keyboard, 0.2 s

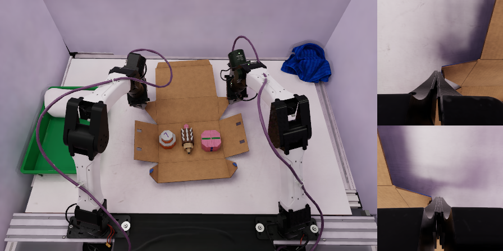R 168 894 664, -11 91 40, 99 9 6, 0. L -186 890 635, 3 92 40, 99 -8 10, 0. Camera 943, 0 85 52, 100 0 0

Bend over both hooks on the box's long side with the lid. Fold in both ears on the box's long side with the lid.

-
